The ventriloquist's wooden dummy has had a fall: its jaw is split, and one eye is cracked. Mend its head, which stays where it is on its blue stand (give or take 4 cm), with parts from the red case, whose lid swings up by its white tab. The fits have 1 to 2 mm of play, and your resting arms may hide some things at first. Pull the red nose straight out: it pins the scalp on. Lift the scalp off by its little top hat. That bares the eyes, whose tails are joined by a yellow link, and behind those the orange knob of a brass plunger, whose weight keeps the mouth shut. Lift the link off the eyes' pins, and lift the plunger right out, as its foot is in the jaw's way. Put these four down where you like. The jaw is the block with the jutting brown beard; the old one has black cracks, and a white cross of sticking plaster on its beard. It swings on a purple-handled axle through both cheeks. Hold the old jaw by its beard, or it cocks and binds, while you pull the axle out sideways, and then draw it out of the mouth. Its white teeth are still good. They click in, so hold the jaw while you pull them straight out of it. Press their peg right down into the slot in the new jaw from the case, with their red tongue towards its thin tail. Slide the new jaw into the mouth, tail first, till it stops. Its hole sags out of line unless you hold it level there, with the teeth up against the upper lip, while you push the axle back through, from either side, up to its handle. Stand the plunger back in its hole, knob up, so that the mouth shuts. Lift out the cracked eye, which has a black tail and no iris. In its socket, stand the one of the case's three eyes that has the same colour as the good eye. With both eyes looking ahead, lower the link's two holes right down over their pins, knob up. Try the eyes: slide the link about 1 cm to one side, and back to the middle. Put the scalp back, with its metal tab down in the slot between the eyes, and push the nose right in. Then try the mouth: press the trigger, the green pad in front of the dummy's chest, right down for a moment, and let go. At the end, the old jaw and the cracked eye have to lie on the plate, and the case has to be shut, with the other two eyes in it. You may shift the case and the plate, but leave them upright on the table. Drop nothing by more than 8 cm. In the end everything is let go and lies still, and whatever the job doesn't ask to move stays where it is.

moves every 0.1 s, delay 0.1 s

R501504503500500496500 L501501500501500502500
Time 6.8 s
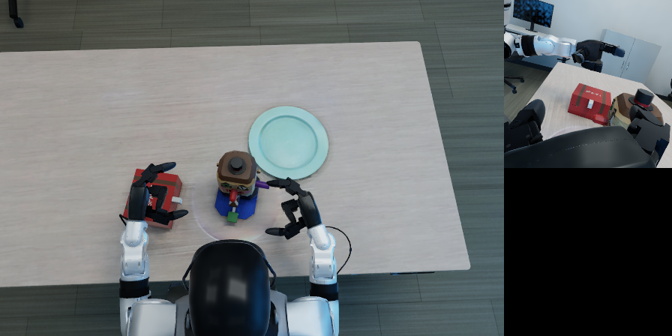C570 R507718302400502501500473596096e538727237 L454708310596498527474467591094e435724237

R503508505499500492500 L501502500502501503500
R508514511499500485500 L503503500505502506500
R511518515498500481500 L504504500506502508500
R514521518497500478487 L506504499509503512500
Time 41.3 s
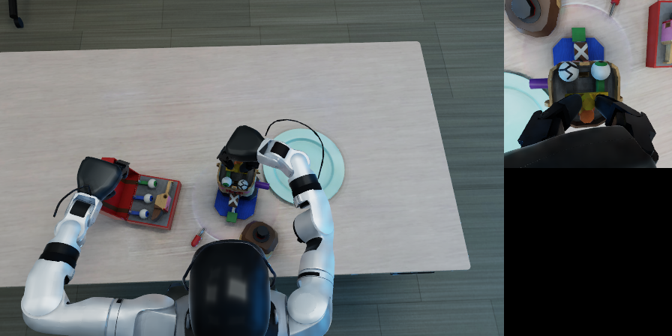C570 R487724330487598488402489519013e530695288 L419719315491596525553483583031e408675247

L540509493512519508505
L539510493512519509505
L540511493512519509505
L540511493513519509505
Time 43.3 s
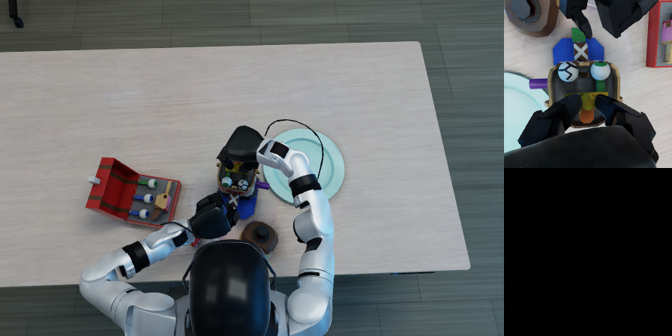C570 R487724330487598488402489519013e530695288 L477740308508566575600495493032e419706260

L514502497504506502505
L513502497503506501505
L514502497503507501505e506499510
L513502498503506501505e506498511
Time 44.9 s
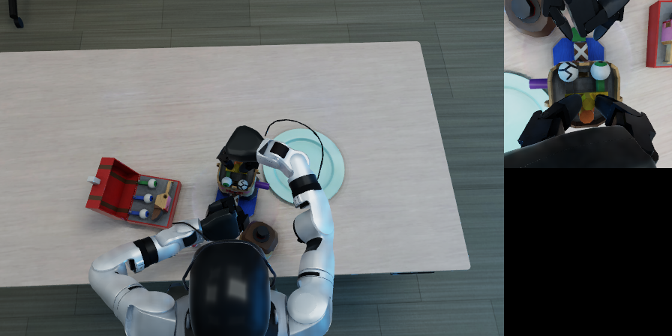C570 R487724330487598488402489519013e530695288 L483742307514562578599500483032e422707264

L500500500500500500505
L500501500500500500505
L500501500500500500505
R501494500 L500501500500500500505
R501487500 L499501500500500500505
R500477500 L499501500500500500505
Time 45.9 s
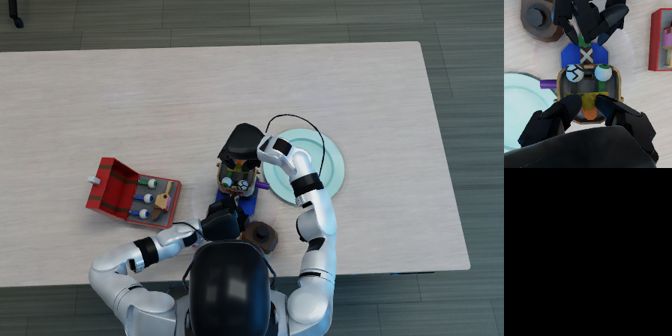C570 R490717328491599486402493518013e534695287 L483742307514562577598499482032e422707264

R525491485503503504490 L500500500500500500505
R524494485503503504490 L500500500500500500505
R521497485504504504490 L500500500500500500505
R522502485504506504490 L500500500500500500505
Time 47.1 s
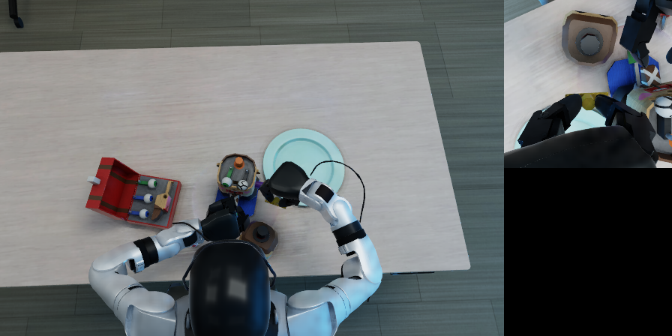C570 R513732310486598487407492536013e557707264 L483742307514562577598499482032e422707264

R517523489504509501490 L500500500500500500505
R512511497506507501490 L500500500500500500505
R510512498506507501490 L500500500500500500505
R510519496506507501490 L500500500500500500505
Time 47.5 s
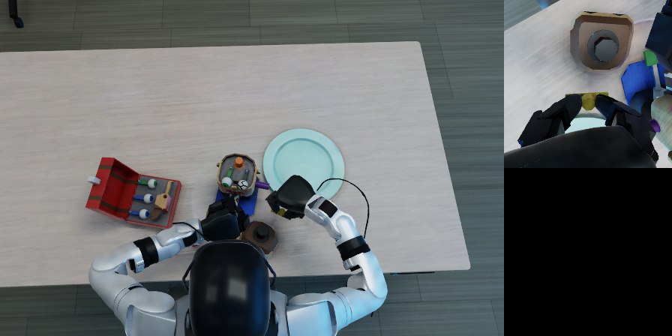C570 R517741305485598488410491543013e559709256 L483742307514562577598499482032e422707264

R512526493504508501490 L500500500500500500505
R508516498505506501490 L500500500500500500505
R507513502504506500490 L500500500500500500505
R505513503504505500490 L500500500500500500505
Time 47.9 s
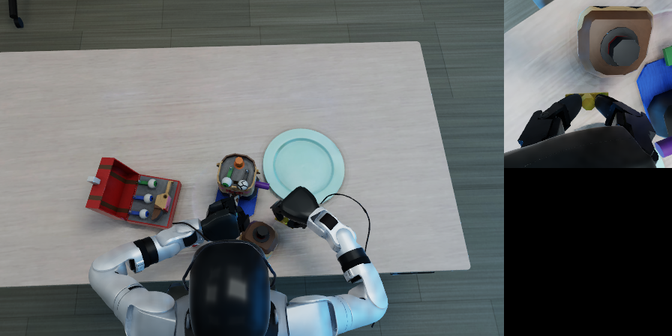C570 R520750302484598491414491550013e559711252 L483742307514562577598499482032e422707264

R505515502503505501490 L500500500500500500505
R504514501502504500490 L500500500500500500505
R503511501502503500490 L500500500500500500505
R502506502502502500490 L500500500500500500505
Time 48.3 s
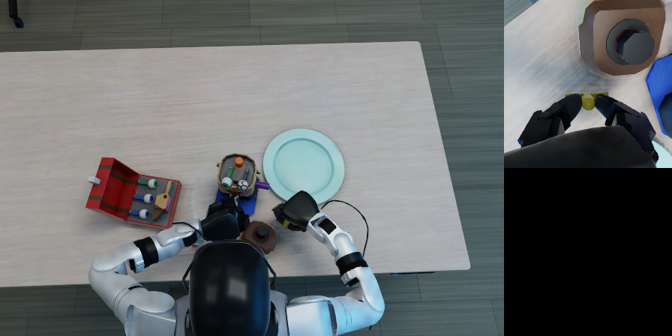C570 R521756301484598492416491553013e557713250 L483742307514562577598499482032e422707264

R502505502502502501490 L500500500500500500505
R502505503 L500500500500500500505
R502506503 L500500500500500500505
R502506503 L500500500500500500505
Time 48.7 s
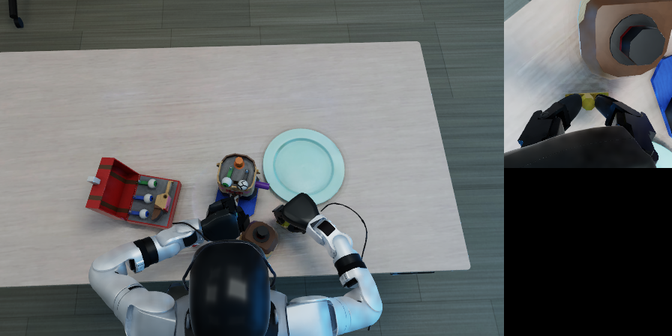C570 R522759301484598492417491555013e557714250 L483742307514562577598499482032e422707264

R500505503 L500500500500500500505
R500502504 L500500500500500500505
R500499504 L500500500500500500505
R501498503 L500500500500500500505
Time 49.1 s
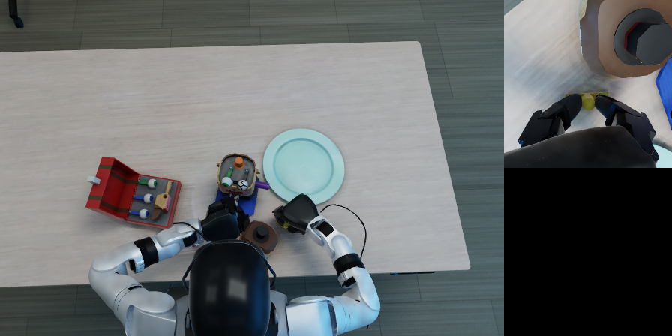C570 R521761301483598493417490555013e556714250 L483742307514562577598499482032e422707264

R501498503 L500500500500500500505
R501498503 L500500500500500500505
R501498502 L500500500500500500505
R500498502 L500500500500500500505
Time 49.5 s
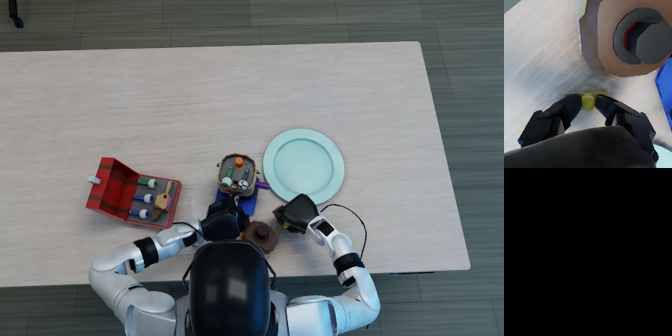C570 R521761301483598493417489555013e556714251 L483742307514562577598499482032e422707264

R501498502 L500500500500500500505
R500498501 L500500500500500500505
R500498501 L500500500500500500505
R501498501 L500500500500500500505
L500500500500500500505
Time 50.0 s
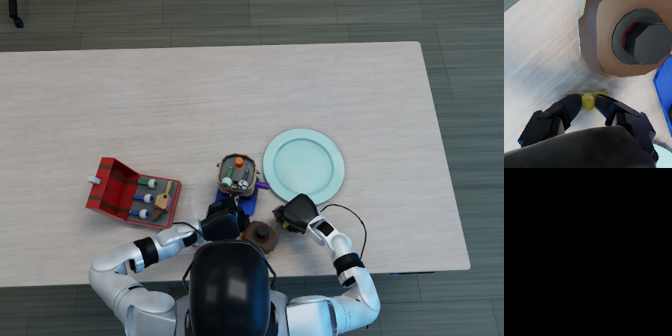C570 R521760302483598494417489554013e556714251 L483742307514562577598499482032e422707264

L500500500500500500505
L500500500500500500505
L500500500500500500505
R500500500500500500515 L500503503500500500505
R500500500500500500515 L501505506500500500505
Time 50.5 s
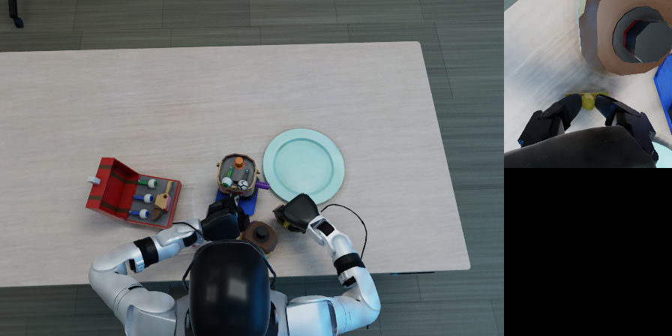C570 R522760302483598494417489555013e556714250 L483742307514562577598499482032e423707264

R501491500500500500512 L502508511500500500505
R501483500500500500508 L503509514500500500505
R500471503501498499507 L502509514500500500505
R499463506501496498506 L501508513500499500505e509498511
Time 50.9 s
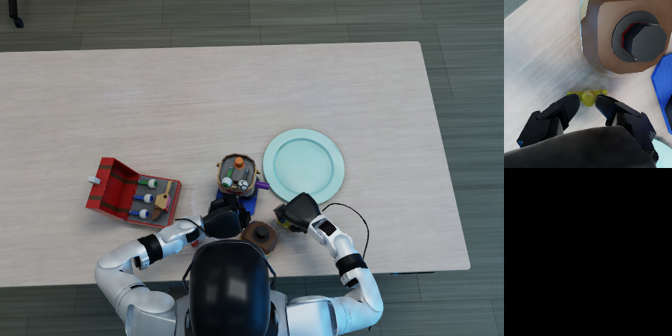C570 R522755302484599494416489554018e558712250 L484746311515561578598500481032e425708266

R499472505501497499506 L500505509499499500505e506496510
R494473510501496499506 L500503505499499500505
R491472516501495498505 L500503502499500500505
R489466521501493497505 L502501503500500499505
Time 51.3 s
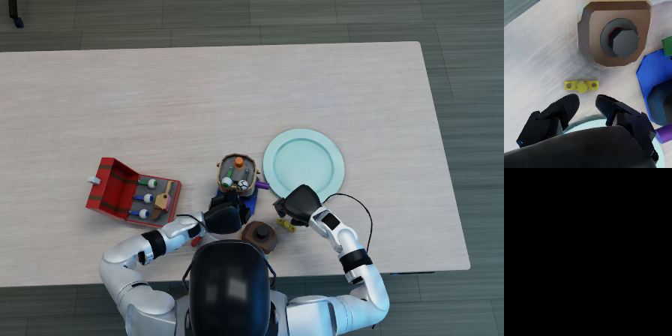C570 R520744306486599496413490549018e559709254 L484747313514561578598501482032e427708268

R487469521500493497505 L502500503500500499467
R485474521499493496505 L501499502500499499467
R484476522499493496505 L500499502499499499478
R482478522499493496509 L500499502499499499480e501495506
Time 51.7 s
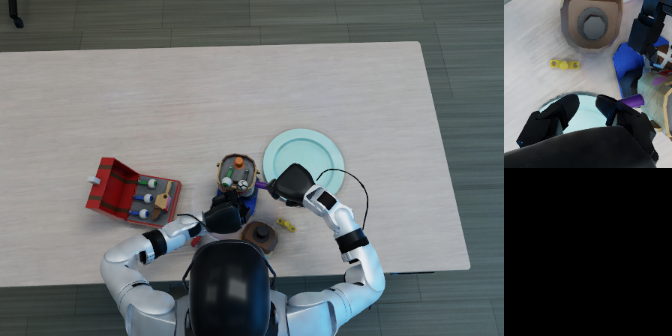C570 R515732315491600497409493541018e556706265 L484748313514561578598500481023e427708268

R482479523499493496509 L500499501499499500480e501494506
R481480523499493496509 L500499500500500500480
R479481523499492496511
R476483522499492496511
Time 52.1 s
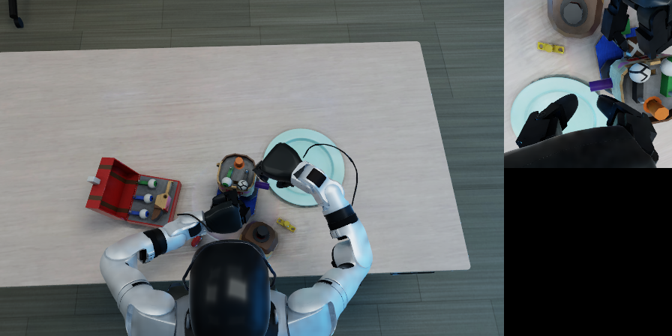C570 R507723324495600498406496533023e548702276 L484748313514562577598500482023e427707269

R476484522499493496509
R475491519499494495508
R476498516500494495507
R478502513500495495507
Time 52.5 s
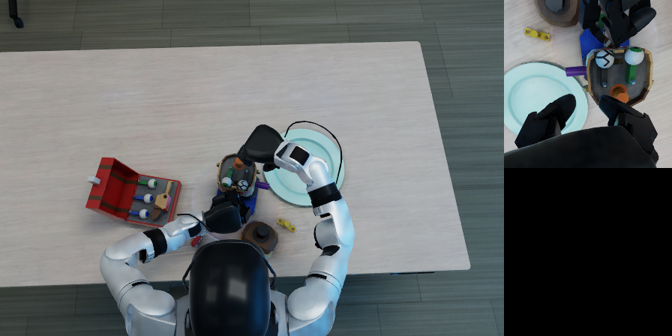C570 R497719331499600498403499524027e538696285 L484748313514562577598500482023e427707269

R482501511500496496506
R489501508500497497506
R492503505501497498505
R491504504501497498505
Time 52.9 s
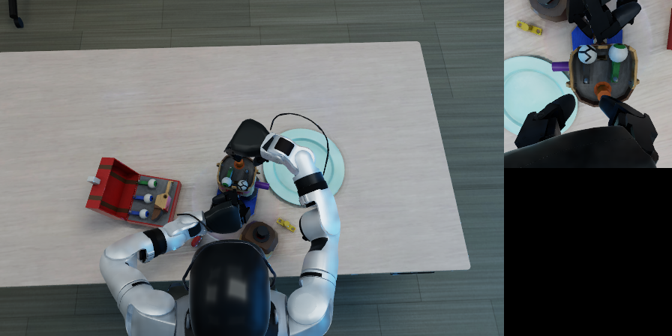C570 R493720333501600497402501521028e532693288 L484748313514562577598500482023e427707269

R489502504502497498505
R490501504501497498505
R491501503501497498505
R491502503501498498505 Le501496504
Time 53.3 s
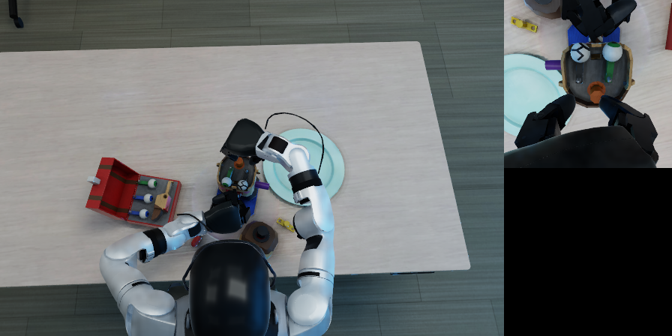C570 R490721334502600497402502519028e528691289 L484748313514562577598500482023e427706270

R491502503502498498505 Le501496504
R493500503502498498505
R496498502502498498505
R497497501501498499505
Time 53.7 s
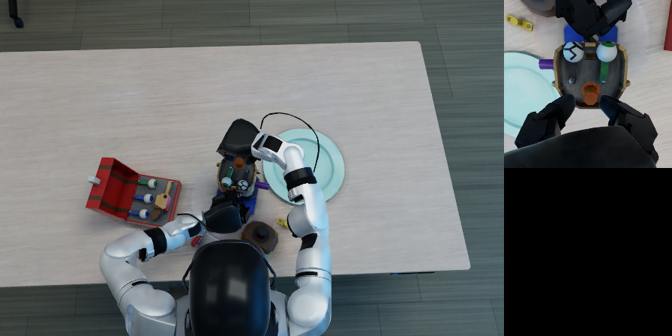C570 R489723335502600498402503519028e526690290 L484747313514562577598500482023e427706270

R497496500501498499505
R497496500501499499505
R497496500502498499505
R498497501501499499505
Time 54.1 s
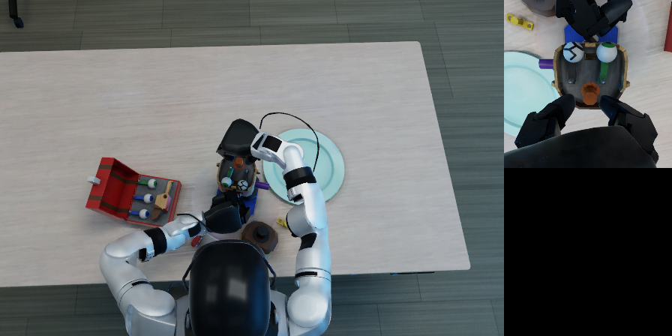C570 R488722335503600499401503517028e525690290 L484747313514562577598500482023e427706270

R499498501501500499505
R500500500500500500505
R499500500500500500505
R501501500500500500505
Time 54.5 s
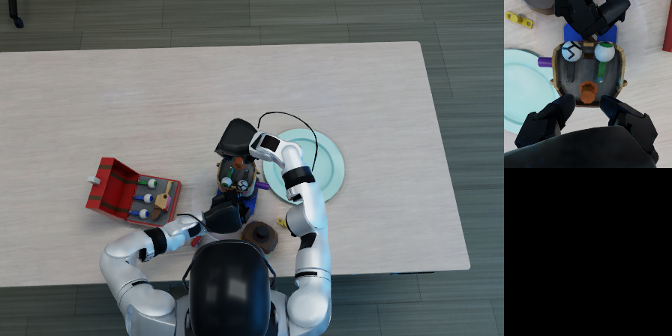C570 R488722335503600499401503517028e525689290 L484747313514562577598500482023e427706270

R500500500500500500505
R499499500500499500505
R500500500500500500505
R500500500500500500505
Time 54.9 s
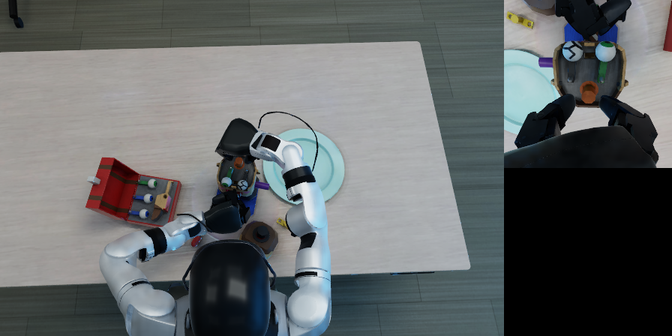C570 R488722335503600499401504517028e525689290 L484747313514562577598500482023e427706270

R499500500500500500505
R502501501500501500505
R501500500500501500505
R500499500500500500505
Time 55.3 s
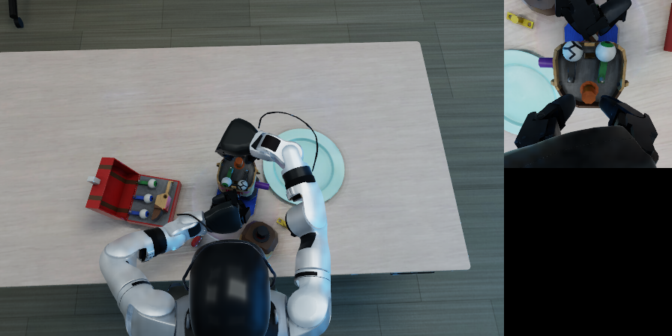C570 R488722335503600499401503516028e525689290 L484747313514562577598500482023e427706270

R500500500500500500505
R500500500499500500505
R498499499500499501505
R499499500500500500505
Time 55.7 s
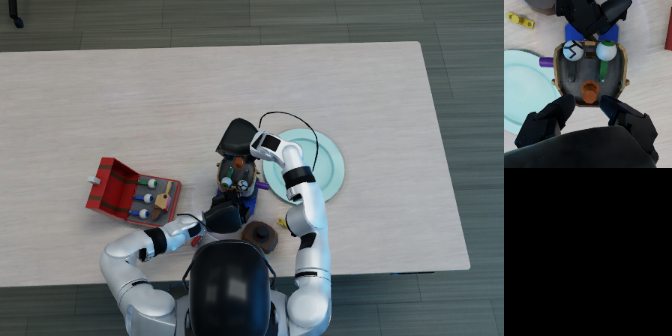C570 R488722335504600499402504517028e525689290 L484747313514562577598500482023e427706270

R499500500500500500505
R500500500500500500505
R500500500500500500505
R500500500500500500505
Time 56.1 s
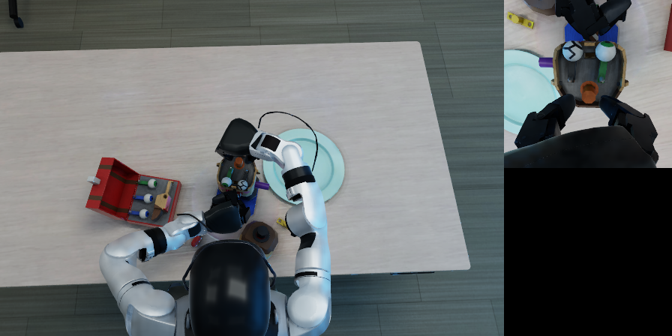C570 R488722335504600499401504517028e525689290 L484747313514562577598500482023e427706270

R500500500500500500505
R500503500500500500505
R500507500500501500505
R500511500500501500505
R500513500500501499505
R500512500500500499505
